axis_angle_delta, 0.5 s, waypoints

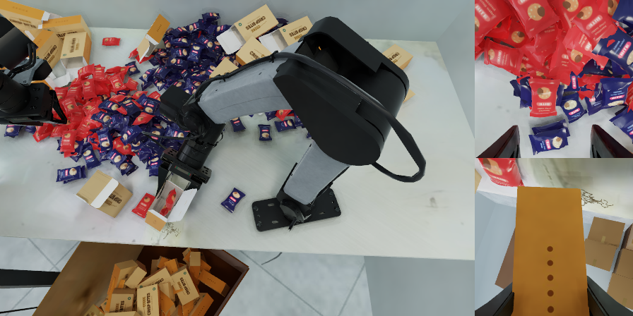R 54 -127 88, -61 62 -49, -53 -78 -33, 40. L 263 106 133, 16 -5 -99, -13 -99 3, 50. Camera -122 -235 599, 43 -8 -90, -18 -98 0

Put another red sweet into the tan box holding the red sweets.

right position: 0.0 0.0 0.0; rotation: -0.52 0.41 -0.75 0.1; gripper: 3.8
left position: 0.6 0.5 -5.3; rotation: 0.86 0.35 -0.38 6.0; gripper: 5.0
